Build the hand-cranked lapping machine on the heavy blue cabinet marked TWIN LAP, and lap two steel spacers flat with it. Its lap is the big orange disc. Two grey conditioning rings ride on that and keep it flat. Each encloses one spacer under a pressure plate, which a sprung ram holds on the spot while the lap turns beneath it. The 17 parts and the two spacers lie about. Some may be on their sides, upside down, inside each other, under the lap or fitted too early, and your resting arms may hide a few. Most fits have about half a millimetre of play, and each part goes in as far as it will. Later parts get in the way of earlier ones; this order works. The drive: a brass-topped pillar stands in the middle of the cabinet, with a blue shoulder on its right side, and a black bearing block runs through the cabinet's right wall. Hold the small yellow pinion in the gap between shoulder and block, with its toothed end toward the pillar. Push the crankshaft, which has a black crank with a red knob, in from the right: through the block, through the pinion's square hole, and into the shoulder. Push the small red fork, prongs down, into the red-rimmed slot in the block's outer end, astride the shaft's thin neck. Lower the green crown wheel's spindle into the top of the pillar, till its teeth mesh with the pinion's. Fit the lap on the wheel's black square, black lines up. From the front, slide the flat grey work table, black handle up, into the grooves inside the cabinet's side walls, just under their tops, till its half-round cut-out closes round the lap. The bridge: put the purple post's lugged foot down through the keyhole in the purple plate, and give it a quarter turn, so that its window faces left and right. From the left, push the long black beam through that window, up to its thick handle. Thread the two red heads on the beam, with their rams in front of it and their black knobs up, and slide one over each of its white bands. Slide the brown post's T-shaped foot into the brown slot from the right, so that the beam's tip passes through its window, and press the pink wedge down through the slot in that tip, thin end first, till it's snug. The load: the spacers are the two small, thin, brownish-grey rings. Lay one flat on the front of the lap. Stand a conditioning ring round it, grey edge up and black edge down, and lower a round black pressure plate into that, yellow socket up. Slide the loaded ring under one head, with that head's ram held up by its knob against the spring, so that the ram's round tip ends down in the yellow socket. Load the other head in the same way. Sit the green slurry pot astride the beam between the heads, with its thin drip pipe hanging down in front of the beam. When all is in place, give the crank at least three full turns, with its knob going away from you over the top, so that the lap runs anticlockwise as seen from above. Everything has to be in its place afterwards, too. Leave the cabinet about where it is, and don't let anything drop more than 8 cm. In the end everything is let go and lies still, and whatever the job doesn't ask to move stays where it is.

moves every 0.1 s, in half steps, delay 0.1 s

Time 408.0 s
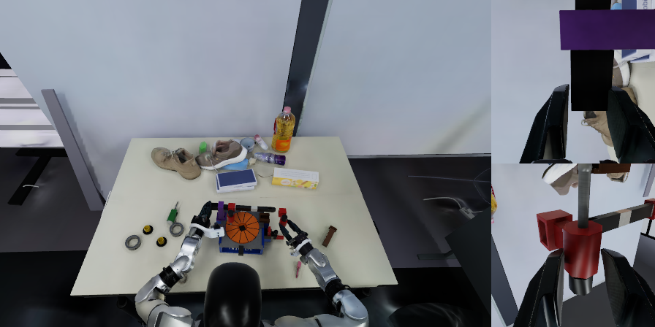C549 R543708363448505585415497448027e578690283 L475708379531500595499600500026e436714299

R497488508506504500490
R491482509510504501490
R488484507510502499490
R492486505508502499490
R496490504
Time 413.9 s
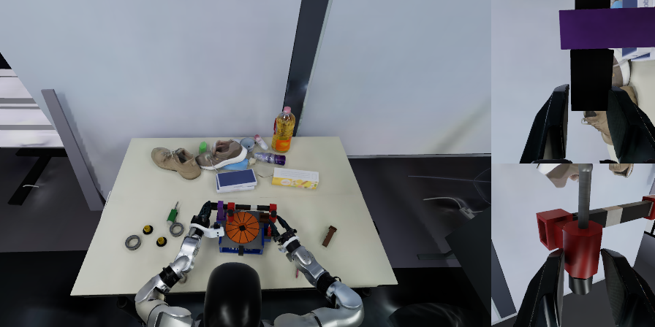C549 R533705365452501588412501452027e577689289 L475708379530500595499600500026e436714299

R486502497
R486502497
R486502497
R486502497
R486502497
R486502497
R486502497
R486502497
R486502497
R490502497
R492502499500498500490
R496500498
R500500500500500500490
R500500500500500500520
R498500500500500500520
R498500500500500500516
R500504500 L494500502
R502506500 L494500502
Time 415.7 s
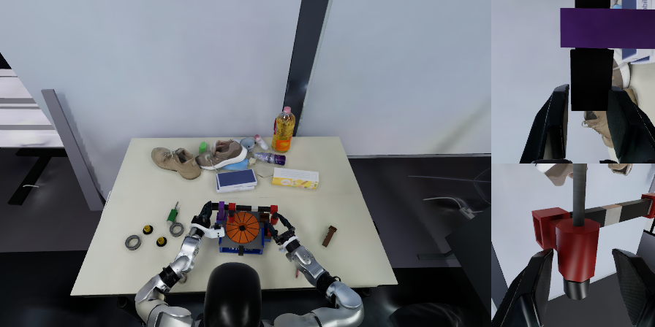C549 R532705365451500587413500451045e577689289 L476708379532500595499600500026e436714299

R502504500 L496500500
R502506500
R502506500
R502506500
R502506500
R502506500
R506506494
R509504485
R520502467
R525502452
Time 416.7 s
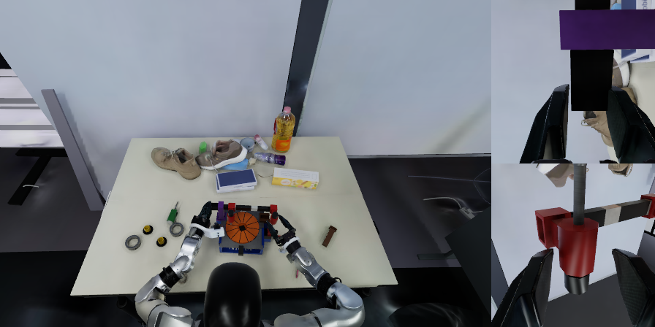C549 R534705364452501588412500452045e577688287 L475708379531501595499600500026e436714299

R524502450
R515500457
R512498475498502502500
R513498489494506500500
R524496498486514501500
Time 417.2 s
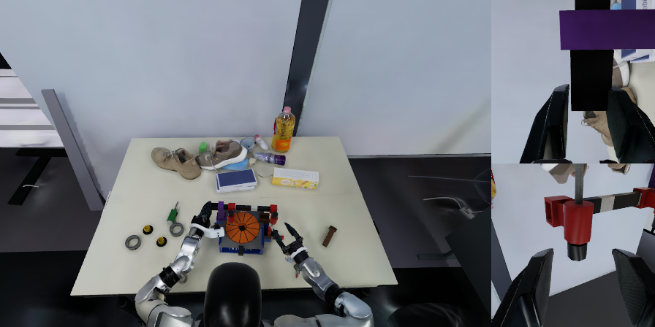C549 R538704356453500588412501453045e579684281 L475708379531501595499600500026e436714299

R534494502478520502500
R542488505472526506500
R543488507469530508500
R543492507467532512500
R537496507465532515500
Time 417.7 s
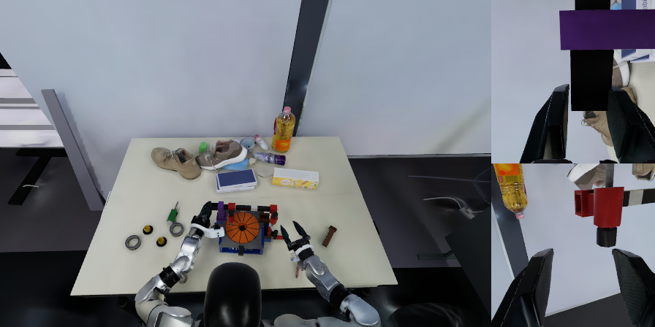C549 R546700357468513594405493468045e579676277 L475708379531501595499600500026e436714299

R533500508463530519500
R528504506463528519500
R525508506464528523492
R519510507466526525492
R515510507466524527491
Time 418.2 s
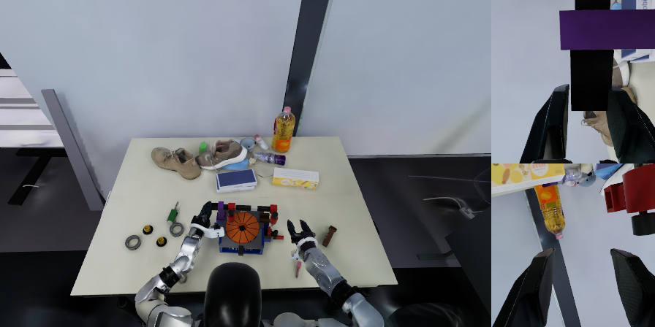C549 R551698359485532593403476492040e579671276 L475708379531501595499600500026e436714299

R515512507466522529495
R513510507468520532492
R511510507470518534494
R511508507471516536492
R509506509473516538494
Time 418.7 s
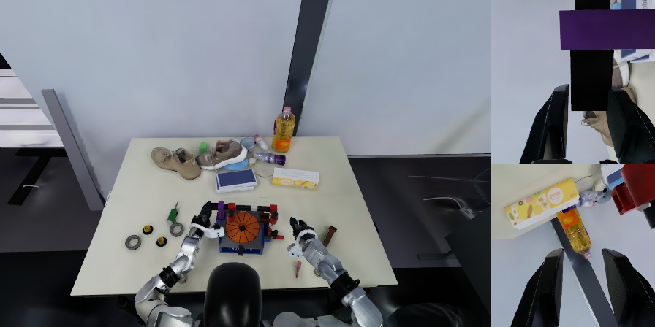C549 R553700360489550586411457513028e578671279 L475708379531501595499600500026e436714299

R509506509475514540492
R507504508477510542495
R507502508481508543493
R505500508483506543495
R503498510485504545492
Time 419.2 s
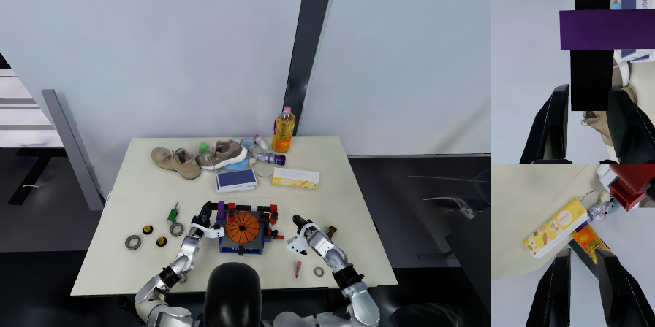C549 R554702362480560577428438529017e578672282 L475708379531501595499600500026e436714299

R503498510487502547494
R501496510489500549495
R501498510491500549500
R497502508493498549500
R497504508495498548500
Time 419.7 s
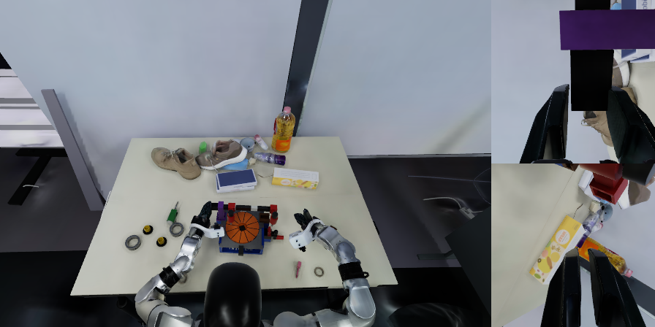C549 R553702364460557572451421536007e578675286 L475708379531501595499600500026e436714299

R491504509499496548493
R489504511501496548493
R485506511503494548500
R481508511506494550500
R479508510509494545500
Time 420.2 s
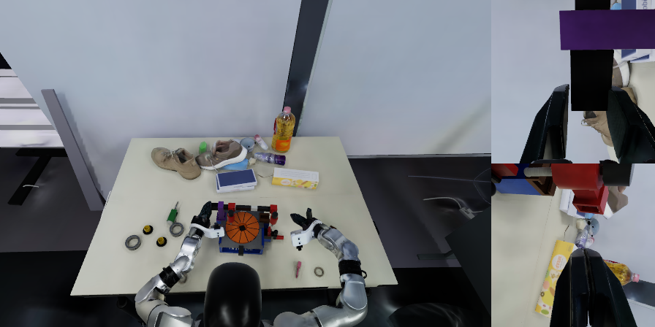C549 R549705367440541569479409536000e576681291 L475708379531501595499600500026e436714299

R481506509511496539500
R487500509510498531500
R490498507508500524500
R494500504507500520500
R492502503507498518500
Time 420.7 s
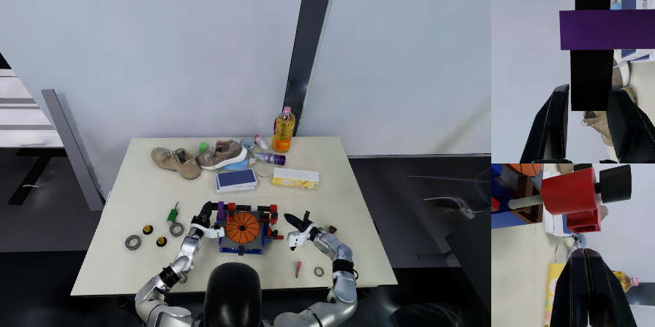C549 R544708368430521569501405530000e574689295 L475708379531501595499600500026e436714299

R492504503505498516500
R496502502505500514500
R494504502505500514500
R498502502505500510500
hold
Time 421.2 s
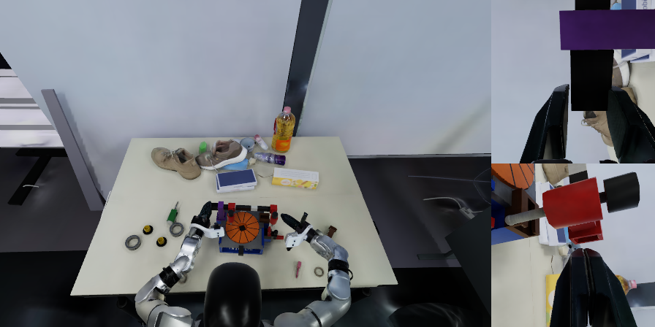C549 R542709369428511568510404527000e571693297 L475708379531501595499600500026e436714299

R506498500
R502496500
R502496500
R502496500
R504496500
R502496500
R502496500
R504496500
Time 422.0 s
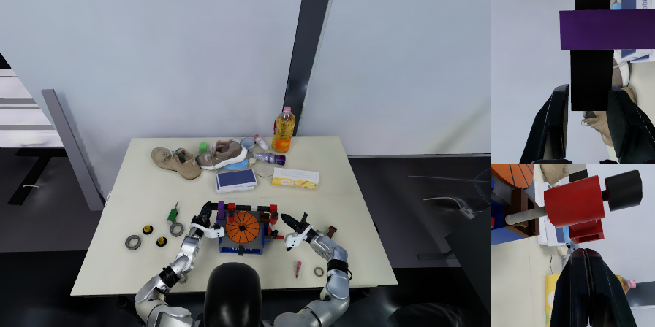C549 R542709369428510568511404526000e571693298 L475708379531501595499600500026e436714299

R506498502
R506498502
R504496500
R502494500
R502494500
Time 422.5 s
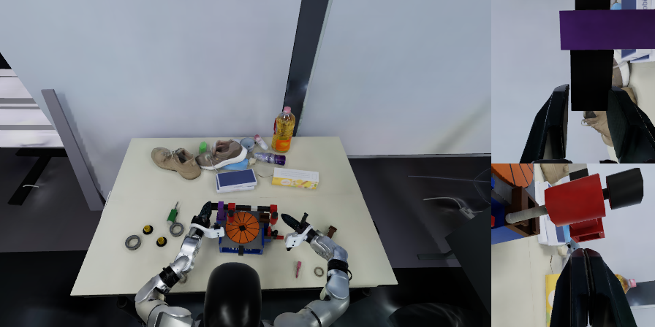C549 R542709369428510568511404526000e571693298 L475708379531501595499600500026e436714299

R504498502
R504496500
R498496502
R494494504
R485492509
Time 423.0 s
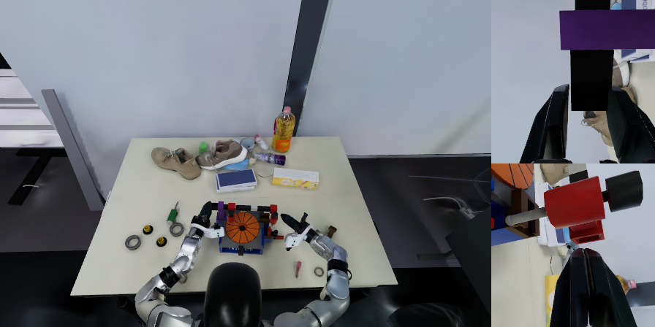C549 R542709369428510568511404526000e571693298 L475708379531501595499600500026e436714299

R475492512
R465490511
R461490509
R456490503
R454492501
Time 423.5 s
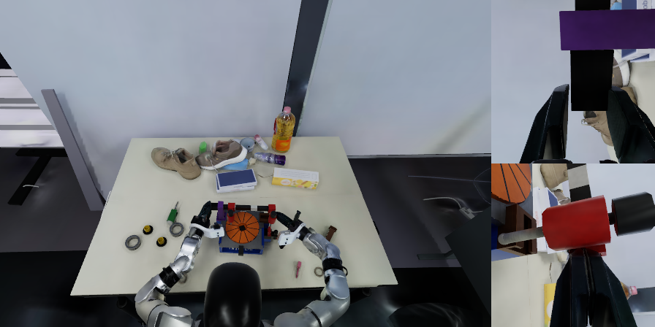C549 R535709371428511568510404526000e571693298 L475708379531500595499600500026e436714299

R454494501
R458496501
R470496502
R474498502
R478498502
